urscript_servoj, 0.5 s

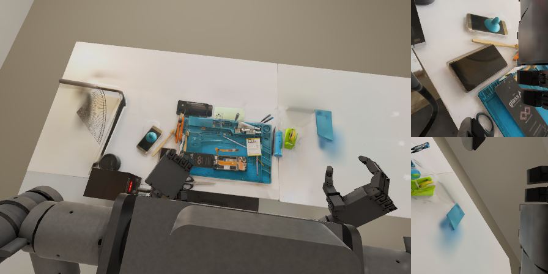R joints 82 -80 22 47 -99 -135 -11, 260 -419 289, 86 10 -50, -18 98 -11, 85, tips -105 -30 155, -151 -119 151, -131 -142 152, -52 -80 42, -35 -102 40. L joints -27 -104 -74 95 -145 -44 21, 182 193 101, 6 26 -96, 96 23 12, 76, tips -107 43 150, -142 125 146, -117 143 148, -47 84 40, -29 104 40. Camera 87 50 1035, 29 4 -96, 14 -99 0
servoj([1.4380, -1.3991, 0.3903, 0.8274, -1.7253, -2.3632, -0.1856]) # right
rq_move(121) # right
set_thumb([-0.105, -0.030, 0.155]) # right
set_index([-0.151, -0.119, 0.151]) # right
set_middle([-0.131, -0.142, 0.152]) # right
set_ring([-0.052, -0.080, 0.042]) # right
set_little([-0.035, -0.102, 0.040]) # right
servoj([-0.4657, -1.8163, -1.2969, 1.6635, -2.5289, -0.7668, 0.3706]) # left
rq_move(139) # left
set_thumb([-0.107, 0.043, 0.150]) # left
set_index([-0.142, 0.125, 0.146]) # left
set_middle([-0.117, 0.143, 0.148]) # left
set_ring([-0.047, 0.084, 0.040]) # left
set_little([-0.029, 0.104, 0.040]) # left

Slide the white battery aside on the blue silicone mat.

servoj([1.4471, -1.0815, 0.2311, 1.1827, -1.9047, -1.9162, -0.5191]) # right
rq_move(145) # right
set_thumb([-0.106, -0.035, 0.153]) # right
set_index([-0.141, -0.110, 0.151]) # right
set_middle([-0.121, -0.132, 0.153]) # right
set_ring([-0.052, -0.080, 0.041]) # right
servoj([-0.4328, -1.7204, -1.2717, 1.9563, -2.4586, -0.5618, 0.1904]) # left
rq_move(141) # left
